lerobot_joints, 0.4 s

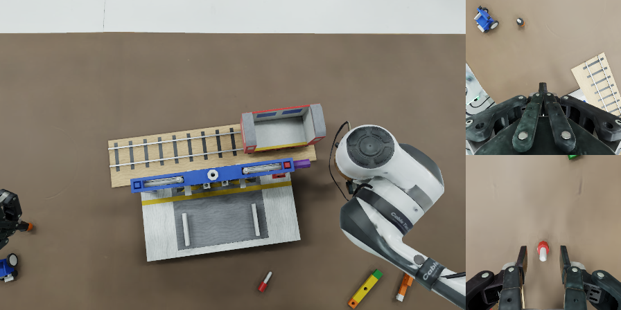R joints 136 -29 -114 -118 -45 115 132, 546 -292 52, 1 -26 -97, -100 -7 0, 38. L joints -22 -27 15 -130 6 104 -75, 416 402 259, 0 0 -100, 93 -38 0, 0. Camera 454 15 873, 15 -1 -99, 0 -100 1
{"right_j1.pos": 135.6, "right_j2.pos": -28.7, "right_j3.pos": -114.2, "right_j4.pos": -118.0, "right_j5.pos": -44.5, "right_j6.pos": 115.3, "right_j7.pos": 132.2, "right_grip.pos": 43, "left_j1.pos": -22.5, "left_j2.pos": -27.4, "left_j3.pos": 14.7, "left_j4.pos": -130.0, "left_j5.pos": 6.3, "left_j6.pos": 103.9, "left_j7.pos": -75.3, "left_grip.pos": 0}

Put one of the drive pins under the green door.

{"right_j1.pos": 136.8, "right_j2.pos": -30.3, "right_j3.pos": -115.5, "right_j4.pos": -117.9, "right_j5.pos": -45.9, "right_j6.pos": 115.6, "right_j7.pos": 133.2, "right_grip.pos": 43, "left_j1.pos": -22.5, "left_j2.pos": -27.4, "left_j3.pos": 14.7, "left_j4.pos": -130.0, "left_j5.pos": 6.3, "left_j6.pos": 103.9, "left_j7.pos": -75.3, "left_grip.pos": 0}
